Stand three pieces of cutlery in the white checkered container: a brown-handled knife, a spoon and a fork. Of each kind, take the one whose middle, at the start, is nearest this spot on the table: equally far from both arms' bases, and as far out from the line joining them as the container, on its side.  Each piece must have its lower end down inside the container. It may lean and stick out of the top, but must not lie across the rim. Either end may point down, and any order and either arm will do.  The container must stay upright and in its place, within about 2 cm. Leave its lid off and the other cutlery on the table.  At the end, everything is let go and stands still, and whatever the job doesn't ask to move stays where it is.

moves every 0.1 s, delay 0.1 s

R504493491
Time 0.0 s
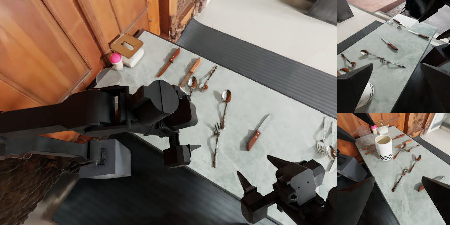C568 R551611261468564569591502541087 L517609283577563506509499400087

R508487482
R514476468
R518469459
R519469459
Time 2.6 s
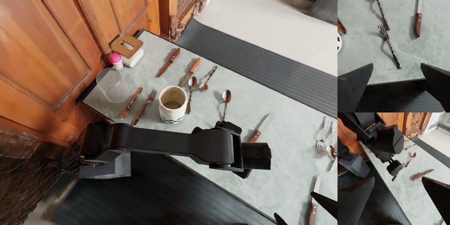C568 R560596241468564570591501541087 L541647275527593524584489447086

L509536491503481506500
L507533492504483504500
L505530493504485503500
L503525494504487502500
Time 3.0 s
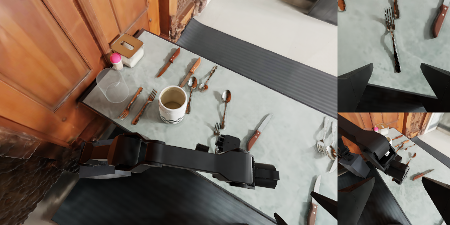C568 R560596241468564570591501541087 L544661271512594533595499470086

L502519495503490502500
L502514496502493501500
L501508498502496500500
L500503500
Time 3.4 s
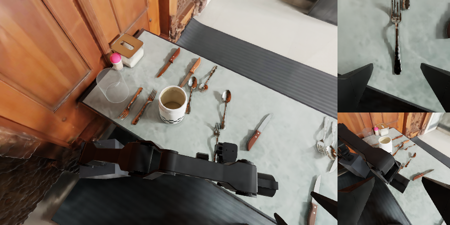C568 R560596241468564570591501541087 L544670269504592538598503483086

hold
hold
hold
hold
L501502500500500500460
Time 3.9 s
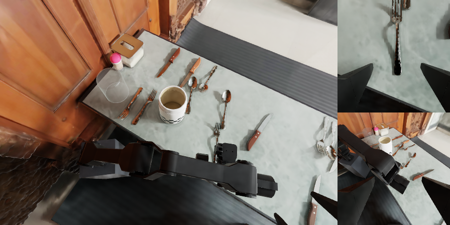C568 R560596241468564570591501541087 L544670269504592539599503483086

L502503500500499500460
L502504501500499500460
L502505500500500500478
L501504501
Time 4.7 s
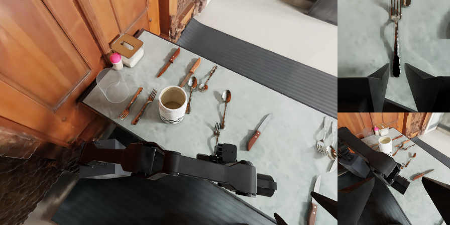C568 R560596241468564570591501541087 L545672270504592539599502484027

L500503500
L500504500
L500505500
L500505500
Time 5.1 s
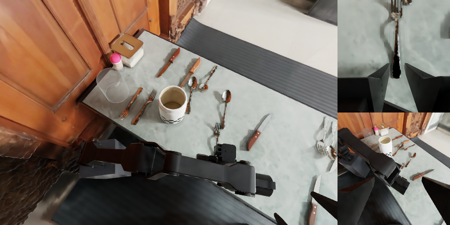C568 R560596241468564570591501541087 L545674270504592539599502484027

L500505500
L500505500
L500504500
L500504500
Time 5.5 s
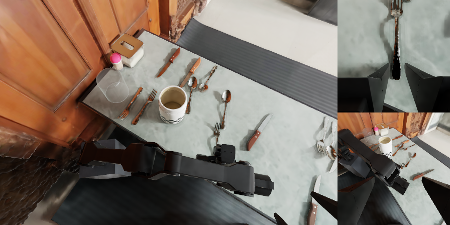C568 R560596241468564570591501541087 L545676270504592539599502484027

L500505500
L499506500
L500504500
L500504500
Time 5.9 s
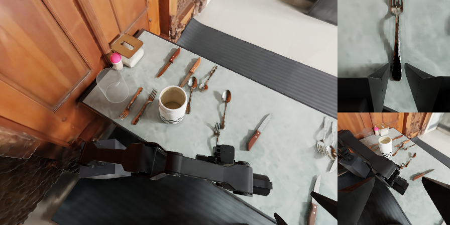C568 R560596241468564570591501541087 L545677270504592539599502484027

L500505500
L499506500
L500500500
L500500500
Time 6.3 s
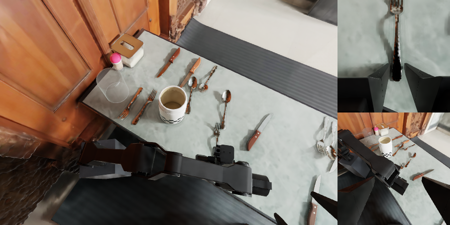C568 R560596241468564570591501541087 L545677270505592539599502484027

hold
L500502500
L500502500500500500473
L500502500500500500473
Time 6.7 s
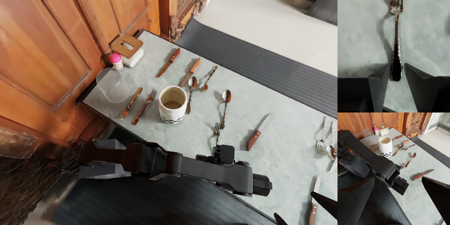C568 R560596241468564570591501541087 L546677270505592539599501484015

L499501500500500500486
L499501500500500500488
L499501500500500500488
L499501500500500501488
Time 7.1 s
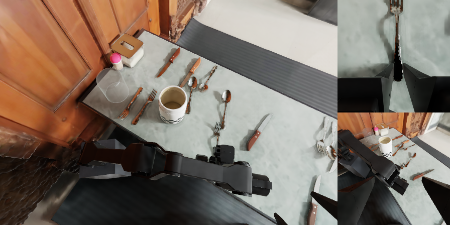C568 R560596241468564570591501541087 L546678270505592539599501484013

hold
hold
hold
hold
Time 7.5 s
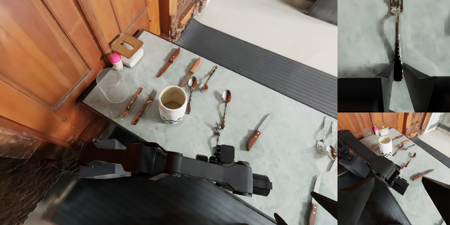C568 R560596241468564570591501541087 L546677270505592539599501485013

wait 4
L499489501500499499490
L499477501
L498459504498494494490
L496443507497490489490
L493441511496487486490
L491445513495486486490
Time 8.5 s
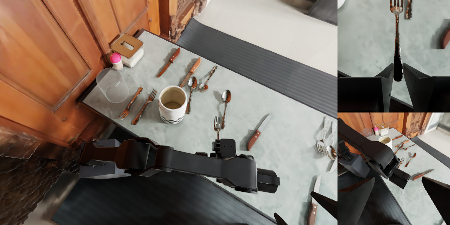C568 R560596241468564570591501541087 L544662272509592537600493494013

L489452516494485487490
L488456517494485487490
L487459517494485487490
L486462517494485488490
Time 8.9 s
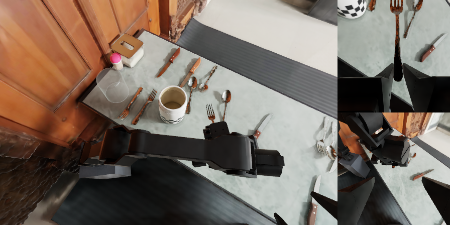C568 R560596241468564570591501541087 L540643278518593533596475516013

L486464518493485488490
L486466519493485488490
L486468519493485488490
L486470519493485488490
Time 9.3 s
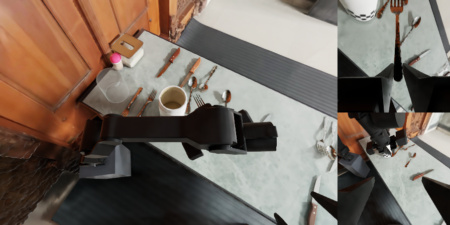C568 R560596241468564570591501541087 L535629285526592529585463538013

L485473519493485488490
L486474519493485488490
L486475520493485488490
L486476519492485488490
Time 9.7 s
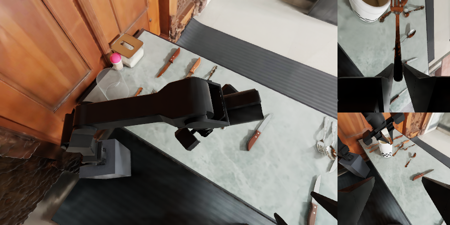C568 R560596241468564570591501541087 L530619293535590527568456559013

L486477519492485488490
L486478519492485487490
L486479519492485487490
L487481518492486488490
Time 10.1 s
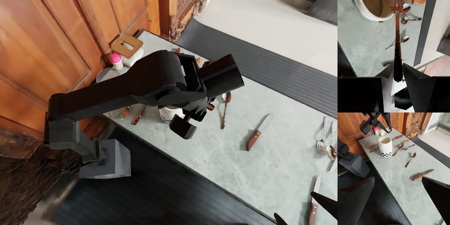C568 R560596241468564570591501541087 L525610301544586526546454576013

L487482518492486488490
L487483517492486487490
L488484517492486486490
L488485517492487486490
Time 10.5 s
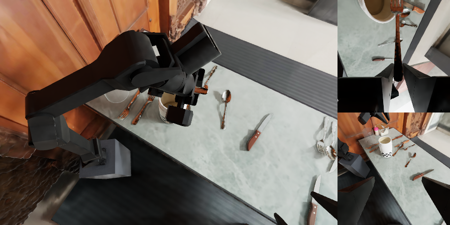C568 R560596241468564570591501541087 L519603309554580527518458589013

L490488514493489488490
L491489511494491490490
L493491510494492491490
L492491510494492490490
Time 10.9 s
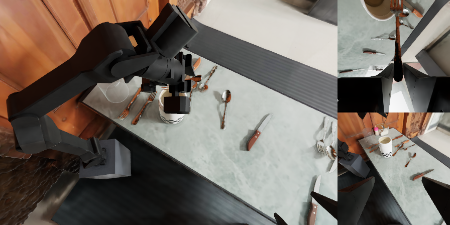C568 R560596241468564570591501541087 L516600314560575527502465593013

L493492510494493490490
L494493509495494490490
L496494506497496493490
L496496505497496494490
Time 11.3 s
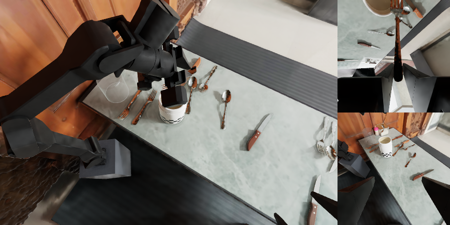C568 R560596241468564570591501541087 L514597319567569528488473596013

L495494506496495493490
L495494507496495492490
L495495506496496492490
L497496503498498495490
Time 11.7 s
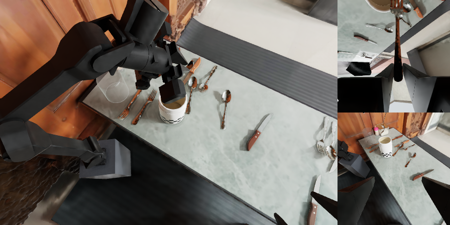C568 R560596241468564570591501541087 L512596321571564529480480596013

L498496502498497495490
L497497503497497494490
L497497504497497493490
L497497504497497494490
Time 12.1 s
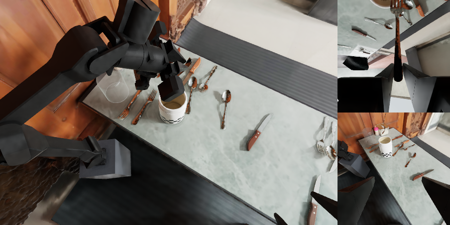C568 R560596241468564570591501541087 L511596323575560529475485596013

L497496504497497494490
L498496503498498495490
L498497502497499495490
L498497502497498493490
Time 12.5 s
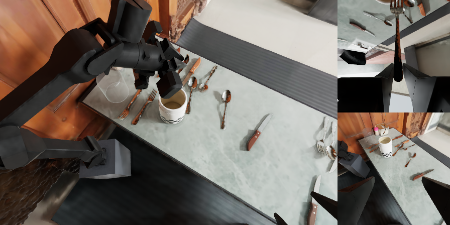C568 R560596241468564570591501541087 L511595324578555529471492595013

L498498503496498492490
L498498504496498492490
L498497503497499493490
L498498503497499492490
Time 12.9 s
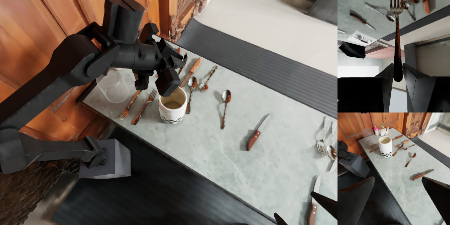C568 R560596241468564570591501541087 L510595326582550528468500595013

L498500503496499491490
L499500502495499491490
L499499501497499495490
L499498500
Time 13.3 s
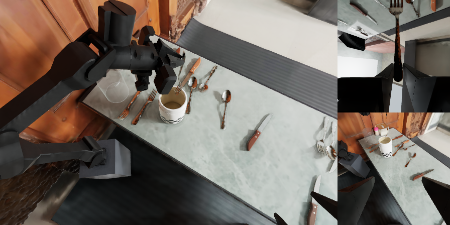C568 R560596241468564570591501541087 L509596327586542527466509594013

L500497499
L500497499
L499497499
hold
hold
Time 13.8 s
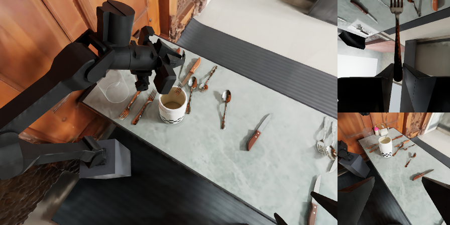C568 R560596241468564570591501541087 L509595327587542527466510594013

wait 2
L500505500
L500512498
L500513498
L499513499
